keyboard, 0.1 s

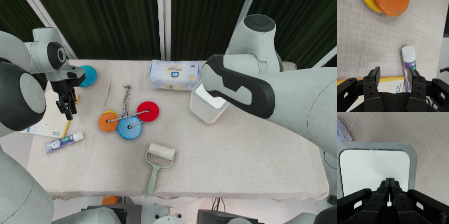R 201 685 368, -1 100 0, 74 1 -67, 1. L -399 806 331, 5 78 -62, 7 -62 -78, 45. Camera 871, 0 92 39, 100 0 0

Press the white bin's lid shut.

R> r14 x1
